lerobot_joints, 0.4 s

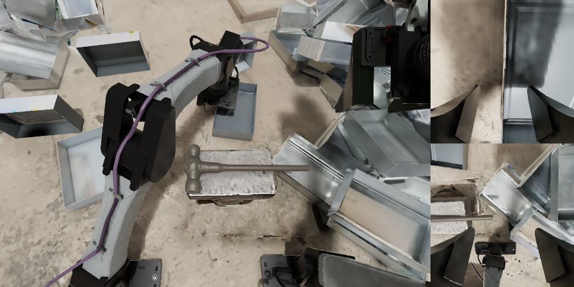R joints -11 85 109 -87 -4 -9, 273 -266 302, 45 -1 -89, -2 -100 0, 87. L joints -28 143 126 -54 -7 -18, 471 -25 23, 35 -6 -94, -17 -99 0, 68. Camera 78 1 559, 44 -3 -90, -2 -100 2
{"right_j1.pos": -11.0, "right_j2.pos": 85.4, "right_j3.pos": 109.3, "right_j4.pos": -87.2, "right_j5.pos": -4.5, "right_j6.pos": -8.8, "right_grip.pos": 100, "left_j1.pos": -28.0, "left_j2.pos": 143.1, "left_j3.pos": 126.2, "left_j4.pos": -53.7, "left_j5.pos": -6.6, "left_j6.pos": -17.6, "left_grip.pos": 78}

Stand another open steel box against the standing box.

{"right_j1.pos": -11.0, "right_j2.pos": 85.4, "right_j3.pos": 109.3, "right_j4.pos": -87.2, "right_j5.pos": -4.5, "right_j6.pos": -8.8, "right_grip.pos": 100, "left_j1.pos": -28.1, "left_j2.pos": 142.9, "left_j3.pos": 126.2, "left_j4.pos": -54.5, "left_j5.pos": -6.4, "left_j6.pos": -17.2, "left_grip.pos": 31}
